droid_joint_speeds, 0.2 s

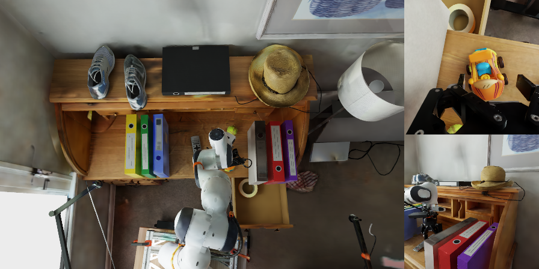R joints -26 20 15 -124 -28 133 -7, 507 -154 285, -17 -24 -96, -29 94 -18, 84. Camera 261 -41 1794, 24 3 -97, 10 -99 0

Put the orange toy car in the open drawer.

[0.05, 0.00, -0.05, 0.00, 0.02, 0.01, -0.02, 0.05]
